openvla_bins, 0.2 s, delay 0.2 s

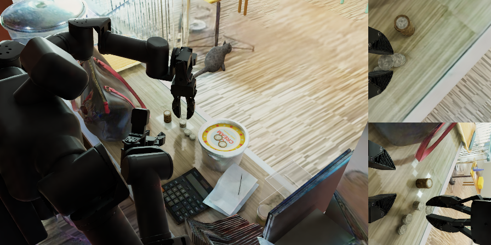R -104 44 1232, 20 -21 96, 97 15 -17, 39. L -1 -31 1317, 0 73 68, 98 14 -16, 26. Camera 936, -1 -74 -68

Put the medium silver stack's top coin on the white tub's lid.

128 128 128 128 128 128 98 148 127 96 126 134 121 54
